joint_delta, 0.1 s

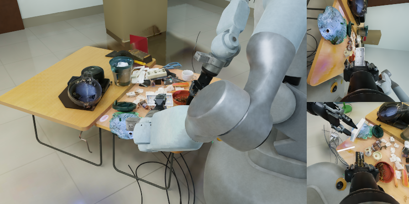R joints -5 52 -81 115 88 -24 51, 297 -7 55, 32 29 -90, 70 -72 1, 28. L joints 40 -31 33 -84 -118 36 32, 360 98 138, 25 -94 -25, 16 -21 96, 46. Camera 12 919 743, 36 -74 -57, -90 -44 0

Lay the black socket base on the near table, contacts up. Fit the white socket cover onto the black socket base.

R509503491500503506499482 L469475540565548506602486
